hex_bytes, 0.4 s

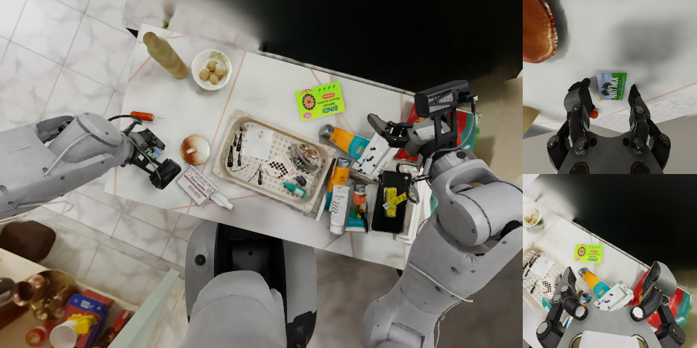R 274 530 104, -26 58 77, 95 1 31, 121. L -302 692 19, 0 100 0, -69 0 -72, 62. Camera 705, 0 100 -7, 100 0 0

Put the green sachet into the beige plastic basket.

8008008008008008000008097FB803807809802F3A
